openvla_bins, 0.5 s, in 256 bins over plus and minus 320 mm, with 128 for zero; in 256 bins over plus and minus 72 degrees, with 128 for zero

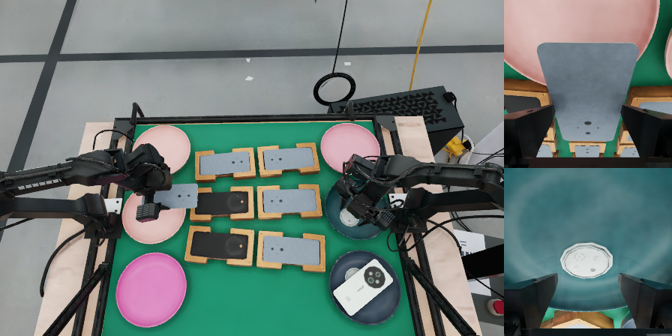R 305 144 984, -28 65 71, 69 65 -32, 66. L -249 81 947, 45 38 81, -3 -90 44, 73. Camera 989, -2 -42 -91

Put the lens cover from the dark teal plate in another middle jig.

128 128 130 128 129 128 208 128 127 127 128 128 128 106
